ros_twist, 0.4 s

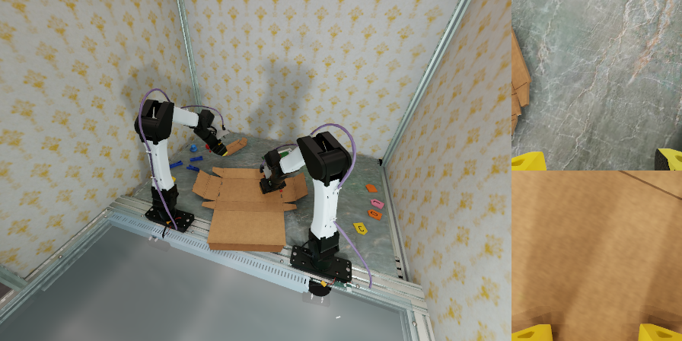R 291 -39 16, 35 33 -88, 68 -74 0, 41. L 409 249 98, 40 -39 -83, -68 -74 1, 50. Camera -395 -209 710, 73 25 -64, 32 -95 0

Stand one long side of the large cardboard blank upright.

right_twist: {linear: {x: 0.000, y: -0.001, z: 0.001}, angular: {x: 0.00, y: 0.00, z: 0.00}}
right_gripper: {position: 0.040}
left_twist: {linear: {x: -0.022, y: -0.030, z: 0.010}, angular: {x: 0.02, y: 0.27, z: -0.67}}
left_gripper: {position: 0.033}
